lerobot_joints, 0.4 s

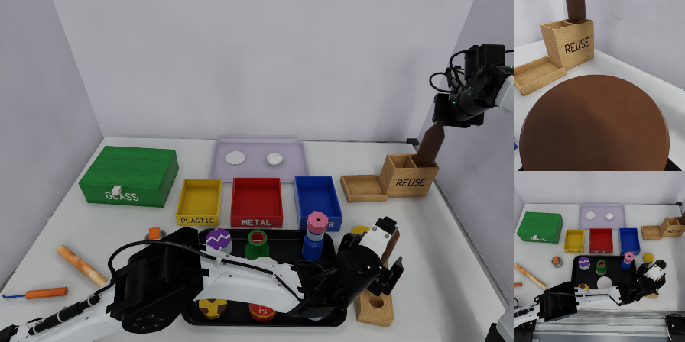R joints -5 110 107 -43 3 3, 528 -453 248, 68 -12 -72, 17 99 -1, 24. L joints -78 152 117 16 -32 -11, 241 -258 97, 69 -68 -26, -70 -71 0, 78. Camera -169 5 677, 75 0 -66, 1 -100 1
{"right_j1.pos": -5.1, "right_j2.pos": 110.5, "right_j3.pos": 106.9, "right_j4.pos": -42.6, "right_j5.pos": 3.4, "right_j6.pos": 3.3, "right_grip.pos": 25, "left_j1.pos": -78.0, "left_j2.pos": 152.3, "left_j3.pos": 117.4, "left_j4.pos": 16.4, "left_j5.pos": -31.6, "left_j6.pos": -10.9, "left_grip.pos": 83}

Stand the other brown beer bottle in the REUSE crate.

{"right_j1.pos": -5.2, "right_j2.pos": 109.7, "right_j3.pos": 106.8, "right_j4.pos": -42.3, "right_j5.pos": 3.0, "right_j6.pos": 3.5, "right_grip.pos": 0, "left_j1.pos": -77.6, "left_j2.pos": 152.5, "left_j3.pos": 119.6, "left_j4.pos": 15.1, "left_j5.pos": -30.5, "left_j6.pos": -9.9, "left_grip.pos": 83}
